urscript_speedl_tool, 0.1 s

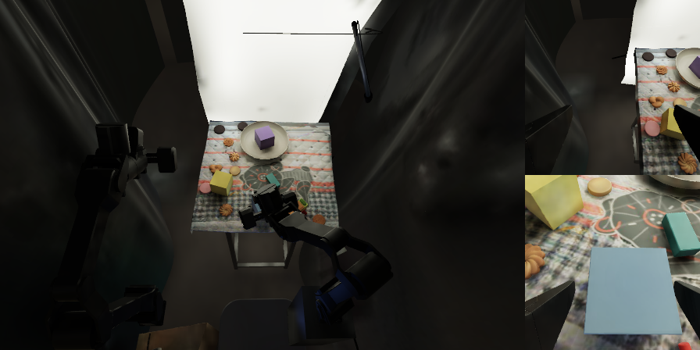R 16 871 438, -28 71 65, 92 -1 40, 85. L -296 630 466, 0 64 77, 100 -1 1, 86. Camera 922, 2 84 54, 100 -2 0

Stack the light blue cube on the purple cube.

speedl(in_tool([0.003, -0.004, 0.002, 0.00, 0.00, 0.00]), a=5) # right
rq_move(135) # right
speedl(in_tool([0.000, 0.000, 0.000, 0.00, 0.00, 0.00]), a=5) # left
rq_move(0) # left
